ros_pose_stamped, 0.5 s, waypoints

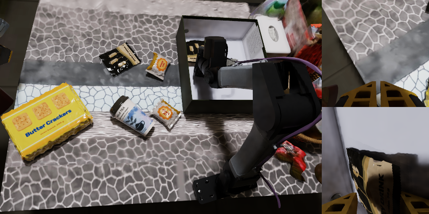R 451 -382 29, 69 -26 -68, -64 22 -74, 38. L 505 237 138, 43 -48 -77, -71 -70 4, 0. Camera 37 -17 730, 33 -21 -92, -25 -96 13
right_pose: {position: {x: 0.4509, y: -0.3823, z: 0.0287}, orientation: {x: -0.529, y: 0.747, z: -0.332, w: 0.227}}
right_gripper: {position: 0.0378}
left_pose: {position: {x: 0.5051, y: 0.2373, z: 0.1378}, orientation: {x: 0.871, y: -0.355, z: 0.306, w: 0.148}}
left_gripper: {position: 0.0000}

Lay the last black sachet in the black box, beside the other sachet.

right_pose: {position: {x: 0.4234, y: -0.3619, z: 0.0937}, orientation: {x: -0.560, y: 0.744, z: -0.295, w: 0.213}}
right_gripper: {position: 0.0486}
left_pose: {position: {x: 0.5052, y: 0.2372, z: 0.1376}, orientation: {x: 0.871, y: -0.355, z: 0.306, w: 0.148}}
